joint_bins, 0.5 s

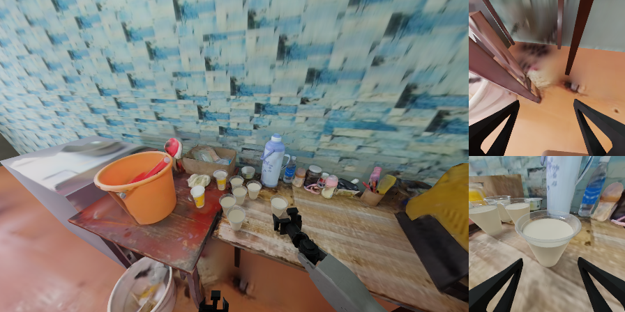R joints 1 -35 25 109 -36 -15 -24, 606 -193 50, 96 13 -24, 13 -99 0, 88. L joints -26 5 -14 -85 2 8 -18, 376 162 -301, 79 10 -61, 1 -99 -14, 90. Torso joints -392. Base. Camera 148 60 657, 88 0 -48, 0 -100 0

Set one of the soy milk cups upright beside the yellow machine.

119 132 131 117 130 130 133 239 128 128 128 128 128 128 128 254 128 128 128 128
